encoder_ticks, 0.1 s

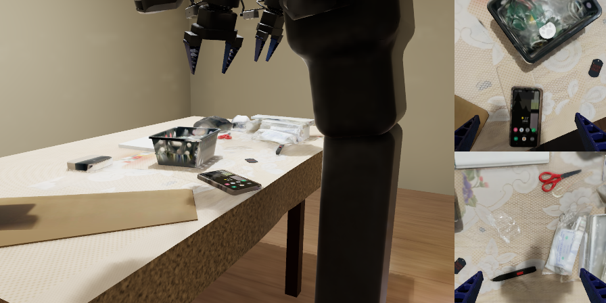R joints -24 -78 -19 -118 -83 107 -59, 352 -388 299, 38 0 -93, 1 -100 0, 91. L joints -88 38 -47 -122 77 107 13, 319 1 270, 32 -13 -94, -38 -92 0, 92. Camera -216 866 294, 47 -85 -22, -87 -49 0
1773,1160,1830,702,1103,3266,1376,91,1045,2480,1510,664,2929,3264,2201,92

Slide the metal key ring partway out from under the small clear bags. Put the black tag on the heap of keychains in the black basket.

1833,1172,1862,738,1145,3189,1302,49,1049,2449,1432,649,2867,3206,2188,51
